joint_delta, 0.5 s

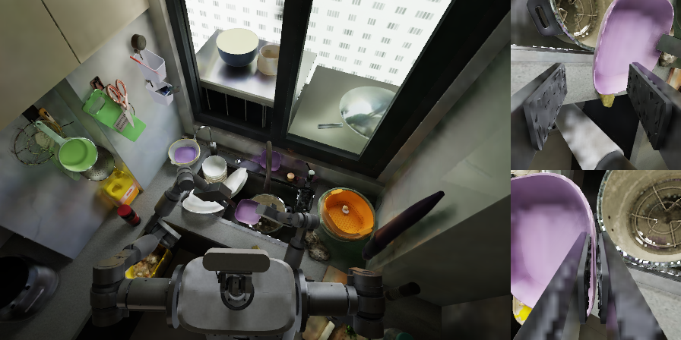R joints 115 -115 -84 -110 1 108 15, 434 -82 371, 42 43 -80, -14 -84 -53, 4. L joints -125 -94 127 -107 -51 108 -55, 454 83 420, -8 -55 -83, -17 -81 56, 43. Camera -113 -35 1638, 54 -1 -84, 2 -100 2

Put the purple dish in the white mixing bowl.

R500500500500500500500496 L569506564472610404588482
